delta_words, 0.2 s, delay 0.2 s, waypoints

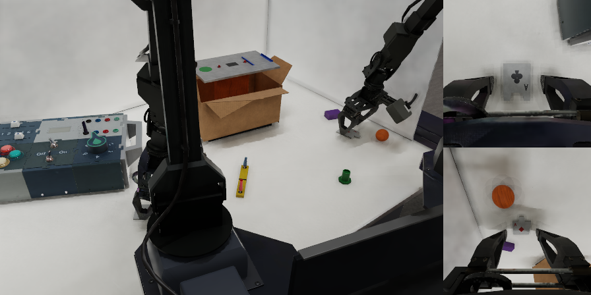R 360 554 940, -17 97 19, -73 0 -69, 67. L -156 550 620, -26 96 -1, -1 1 100, 67. Camera 586, 0 56 83, 100 0 0

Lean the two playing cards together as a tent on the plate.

R left 2 down 12 tipaway 0 open 1 L right 2 down 14 near 4 tipaway 0 open 1
